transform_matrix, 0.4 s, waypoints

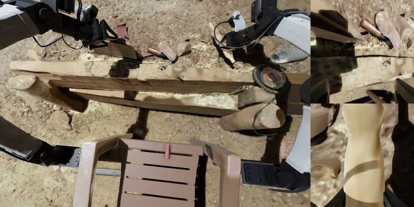R 576 -281 72, 42 37 -82, 42 -89 -19, 32. L 471 240 177, 45 -49 -75, 0 -84 55, 70. Camera 60 1 564, 34 6 -94, 8 -100 -4
right matrix: 0.804 0.417 0.424 0.576 0.264 -0.889 0.374 -0.281 0.533 -0.188 -0.825 0.072; gripper: 0.032
left matrix: 0.895 -0.004 0.447 0.471 0.242 -0.836 -0.492 0.240 0.376 0.548 -0.747 0.177; gripper: 0.070

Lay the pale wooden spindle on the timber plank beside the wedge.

right matrix: 0.841 0.397 0.366 0.539 0.159 -0.829 0.536 -0.224 0.517 -0.393 -0.761 0.121; gripper: 0.020
left matrix: 0.936 0.032 0.350 0.461 0.247 -0.769 -0.590 0.213 0.251 0.639 -0.727 0.179
